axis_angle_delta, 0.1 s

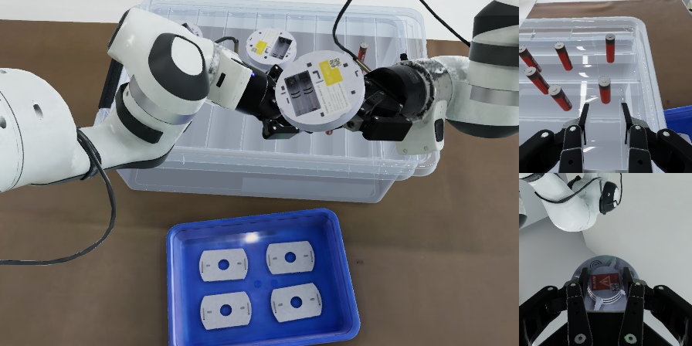R 351 -30 456, -54 71 45, -76 -65 10, 46. L 508 -32 222, 4 -81 -59, -100 -3 -4, 36. Camera 1 13 910, 50 4 -87, 7 -100 -1

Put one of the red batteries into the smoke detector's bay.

right position: -1.1 0.2 -0.3; rotation: -0.47 0.20 -0.86 2.3; gripper: 0.5
left position: 0.0 -0.2 -0.2; rotation: -0.31 0.73 0.61 3.2; gripper: 3.6
